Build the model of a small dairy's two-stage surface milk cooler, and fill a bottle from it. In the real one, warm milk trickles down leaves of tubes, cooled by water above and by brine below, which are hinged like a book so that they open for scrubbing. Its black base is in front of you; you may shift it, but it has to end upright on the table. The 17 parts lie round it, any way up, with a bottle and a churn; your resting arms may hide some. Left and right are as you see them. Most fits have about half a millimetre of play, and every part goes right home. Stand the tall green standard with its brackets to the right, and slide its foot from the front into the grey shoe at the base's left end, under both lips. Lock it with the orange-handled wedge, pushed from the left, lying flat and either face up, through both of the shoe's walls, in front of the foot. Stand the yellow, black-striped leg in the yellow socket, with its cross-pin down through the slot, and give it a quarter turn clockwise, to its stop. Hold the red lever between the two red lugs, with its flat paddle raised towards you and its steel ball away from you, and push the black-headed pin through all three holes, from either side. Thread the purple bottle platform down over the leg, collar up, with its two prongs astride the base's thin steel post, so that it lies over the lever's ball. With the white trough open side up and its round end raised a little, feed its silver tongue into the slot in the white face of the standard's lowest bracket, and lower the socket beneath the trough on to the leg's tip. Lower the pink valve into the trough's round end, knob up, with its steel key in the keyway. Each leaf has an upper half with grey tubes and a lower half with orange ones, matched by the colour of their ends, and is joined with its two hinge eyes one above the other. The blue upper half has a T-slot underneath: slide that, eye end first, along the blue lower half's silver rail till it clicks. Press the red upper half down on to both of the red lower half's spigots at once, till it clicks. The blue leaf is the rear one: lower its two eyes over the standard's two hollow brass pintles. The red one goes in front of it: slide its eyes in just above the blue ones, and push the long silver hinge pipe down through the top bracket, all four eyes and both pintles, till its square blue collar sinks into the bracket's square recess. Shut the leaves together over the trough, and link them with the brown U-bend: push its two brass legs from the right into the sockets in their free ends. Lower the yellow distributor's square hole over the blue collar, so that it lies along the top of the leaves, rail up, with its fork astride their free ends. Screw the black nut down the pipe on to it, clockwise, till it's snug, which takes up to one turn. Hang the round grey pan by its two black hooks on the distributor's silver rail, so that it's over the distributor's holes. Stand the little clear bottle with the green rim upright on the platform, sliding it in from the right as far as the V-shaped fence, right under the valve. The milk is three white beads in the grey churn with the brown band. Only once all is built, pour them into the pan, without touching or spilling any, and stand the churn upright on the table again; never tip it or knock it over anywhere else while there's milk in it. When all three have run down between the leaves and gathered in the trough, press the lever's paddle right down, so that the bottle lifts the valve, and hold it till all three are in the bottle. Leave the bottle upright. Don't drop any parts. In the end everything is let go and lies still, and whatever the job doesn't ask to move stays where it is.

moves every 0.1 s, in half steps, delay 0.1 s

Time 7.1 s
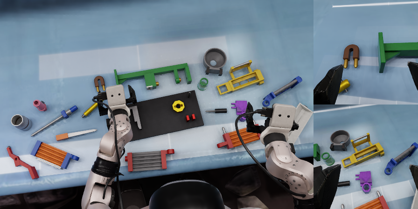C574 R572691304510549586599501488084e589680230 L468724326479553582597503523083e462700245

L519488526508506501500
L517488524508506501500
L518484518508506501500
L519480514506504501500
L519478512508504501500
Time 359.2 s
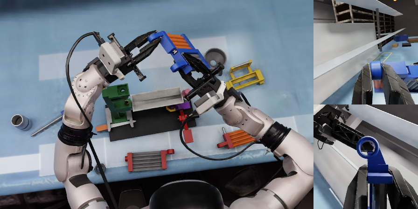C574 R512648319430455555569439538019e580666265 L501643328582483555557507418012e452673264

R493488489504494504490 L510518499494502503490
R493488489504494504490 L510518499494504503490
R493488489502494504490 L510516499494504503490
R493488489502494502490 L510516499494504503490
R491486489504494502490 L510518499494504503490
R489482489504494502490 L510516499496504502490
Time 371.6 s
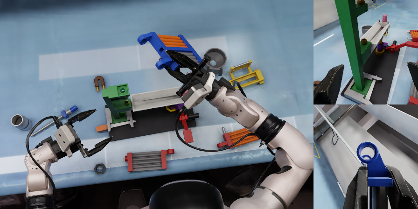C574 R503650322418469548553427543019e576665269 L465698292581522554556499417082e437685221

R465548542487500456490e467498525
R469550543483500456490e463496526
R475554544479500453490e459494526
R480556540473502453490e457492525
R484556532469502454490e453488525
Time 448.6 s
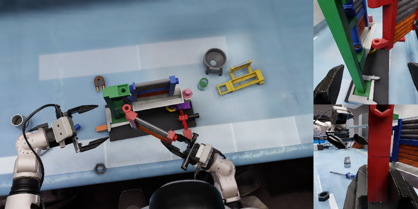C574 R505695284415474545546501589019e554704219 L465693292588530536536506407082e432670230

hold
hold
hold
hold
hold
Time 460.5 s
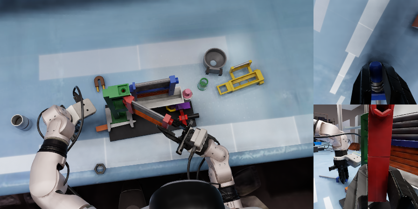C574 R502695294416472546548501588019e551706228 L438734296504600504561501421014e440672252

L504502498
hold
L504502498
hold
L502476500
L502450500
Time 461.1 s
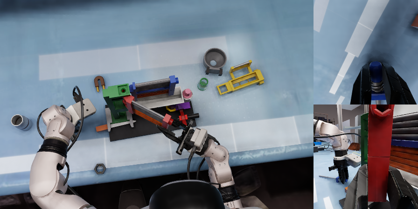C574 R502695294416472546548501588019e551706228 L438734296504600502562499421014e440671252

L513416505507504495490
L523390513511506489490
L545378511514508481490
L559374512517512476490
L563376509517512472490
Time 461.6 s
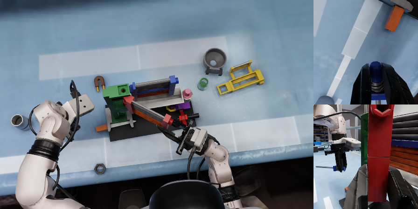C574 R502695294416472546548501588019e551706228 L442717294512599502560494420014e437664249

L563380509517512472490
L561378509517512470490
L561372511520510468490
L557368512524508466490
L555364514526508465490
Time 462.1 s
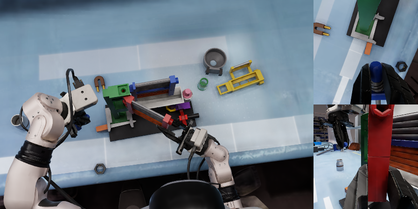C574 R502695294416472546548501588019e551706228 L456692294535593508551489415014e436655247

L548364517528506461490
L544364521529504459490e508458501
L538370524529500459490e510458501
L532378524528500461490
L523392525526498461490
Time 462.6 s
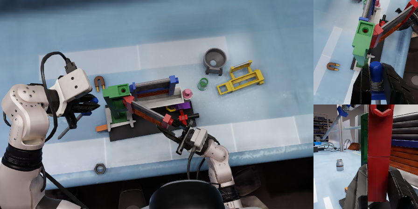C574 R502695294416472546548501588019e551706228 L466664298560577522544491411014e437647248

L525388527530500461490
L525388525531502459490
L526390523531504459490
L526400521529506459490
L526406519529508459490
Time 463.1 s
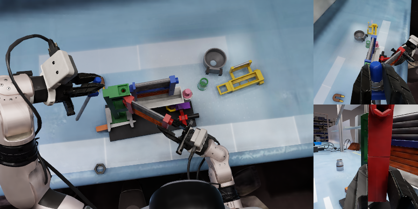C574 R502695294416472546548501588019e551706228 L472644303580552531541492409014e440644252

L528420517527512459490e513492511
L531430513525516458490e513496513
L529448509522518464490
L523462507517516472490
L518466504517512478490
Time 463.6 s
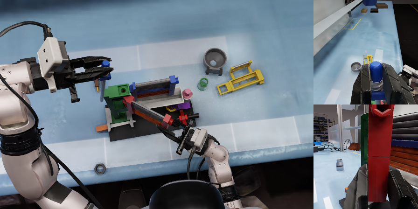C574 R502695294416472546548501588019e551706228 L478633307593524527529493405014e443644256

L514468504514508481490
L514476502514510481490
L514480502514510481490
L514482502514510481490
L510480499514506485490
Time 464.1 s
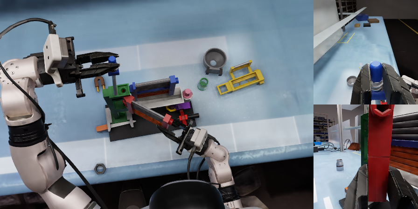C574 R502695294416472546548501588019e551706228 L482632308598510520520494402014e445647259

L506478499511504491490
L502478496511502495490
L502480496508500497490
L500480496508498499490
L500480496508498499490
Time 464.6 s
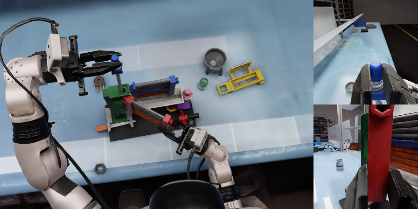C574 R502695294416472546548501588019e551706228 L483632309598505518518496402014e446648260

L500484496506500499490
L500490496
L500494498
L500496498
hold
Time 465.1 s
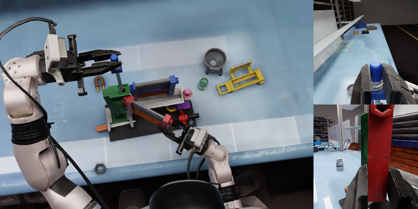C574 R502695294416472546548501588019e551706228 L483630308598504518518498402014e445648260

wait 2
L500504500502500498490
L500510500503500494490
L500516500
L500516500
L500510500
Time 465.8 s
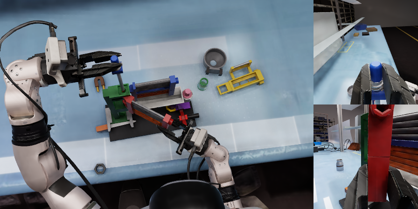C574 R502695294416472546548501588019e551706228 L483632308598501518518499402014e444650259

L500508500
L500504500
L500504502
L498504502
L498504502
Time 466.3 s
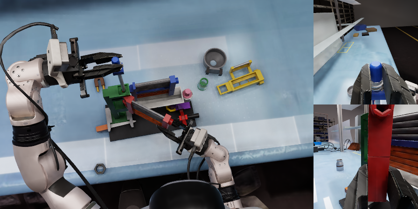C574 R502695294416472546548501588019e551706228 L483632308598501518518500402014e444651259

L498504502
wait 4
L500504500
L502506500
L502508498
L502508496
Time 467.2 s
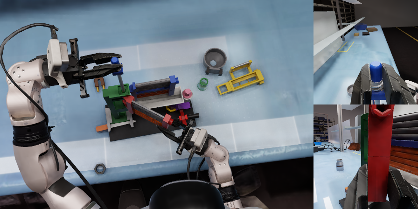C574 R502695294416472546548501588019e551706228 L483634309598501518518499402014e444652259

L502510496
L502508496
L502508496
L502510496
L502510496
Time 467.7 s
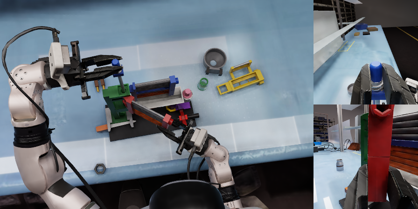C574 R502695294416472546548501588019e551706228 L483637309598501519519499402014e443654258

L502508496
L500508496
L500508496
L502504496
hold
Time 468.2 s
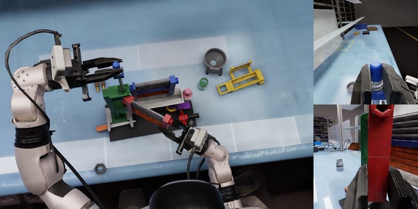C574 R502695294416472546548501588019e551706228 L482639309598501519519499402014e442656258

L502496498
L500496496
L500496498
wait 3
L500510500
L500522502
L502536500
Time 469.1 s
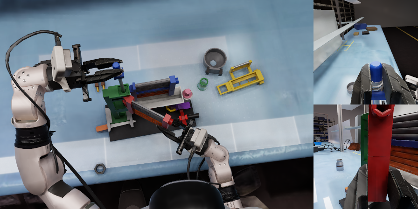C574 R502695294416472546548501588019e551706228 L482640309598501518518499402014e442657258

L502542500
L502544498
L500544498
L500544500
L500544500
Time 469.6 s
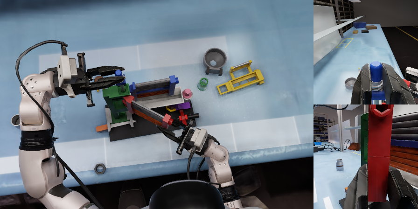C574 R502695294416472546548501588019e551706228 L483650308598501518518499402014e441662256

L500544500
L502544500
L502530500
L502528500504500502490
L502528500
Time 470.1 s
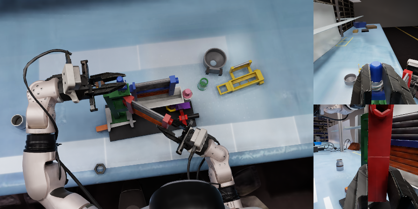C574 R502695294416472546548502588019e551706228 L482658308598500518518499402014e440667254

L502530500
L500524500
L500522500
L500522500
L500520502
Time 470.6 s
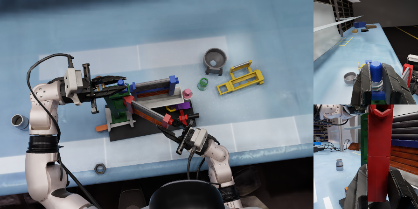C574 R502695294416472546548501588019e551706228 L482662308599499517517501401014e440669254

L500524502
L500526502
L500518502
L500514502
L500512502
